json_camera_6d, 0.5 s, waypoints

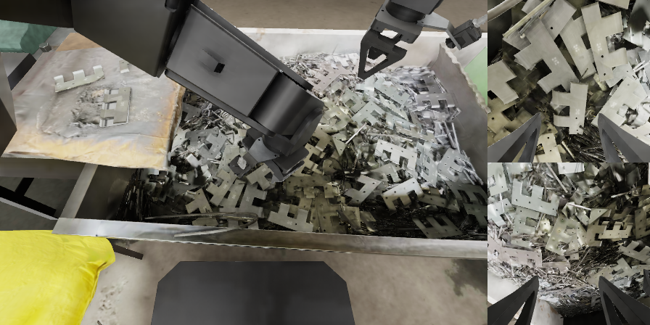R 238 -188 408, -7 46 89, -52 74 -43, 65. L 44 12 454, -17 54 82, -65 -69 32, 61. Base. Camera 503, 0 -51 -86
{"right": {"position": [0.238, -0.188, 0.408], "rotation": [0.850, 0.491, -0.188, -0.522, 0.740, -0.425], "gripper": 0.065}, "left": {"position": [0.044, 0.012, 0.454], "rotation": [-0.738, 0.480, -0.474, -0.652, -0.688, 0.319], "gripper": 0.061}, "base": [0.000, 0.000, 0.000]}

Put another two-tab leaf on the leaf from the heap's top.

{"right": {"position": [0.238, -0.188, 0.408], "rotation": [0.851, 0.491, -0.188, -0.521, 0.740, -0.425], "gripper": 0.066}, "left": {"position": [0.044, 0.027, 0.469], "rotation": [-0.745, 0.463, -0.480, -0.641, -0.696, 0.323], "gripper": 0.062}, "base": [0.000, 0.000, 0.000]}
